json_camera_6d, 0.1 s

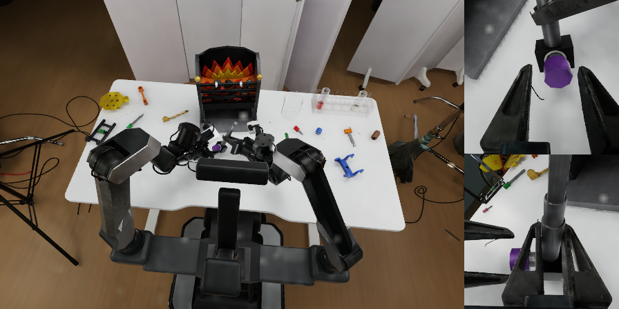R -18 -62 991, -78 -44 46, 56 -15 81, 17. L -68 -27 967, 55 -14 82, 56 79 -24, 39. Camera 902, 1 -50 -87
{"right": {"position": [-0.018, -0.062, 0.991], "rotation": [0.289, -0.888, -0.359, 0.562, -0.146, 0.814], "gripper": 0.017}, "left": {"position": [-0.068, -0.027, 0.967], "rotation": [0.615, -0.597, -0.516, 0.563, 0.790, -0.242], "gripper": 0.039}}

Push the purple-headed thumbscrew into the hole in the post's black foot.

{"right": {"position": [-0.018, -0.062, 0.991], "rotation": [0.289, -0.888, -0.359, 0.562, -0.146, 0.814], "gripper": 0.000}, "left": {"position": [-0.071, -0.024, 0.970], "rotation": [0.462, -0.744, -0.482, 0.674, 0.648, -0.355], "gripper": 0.040}}
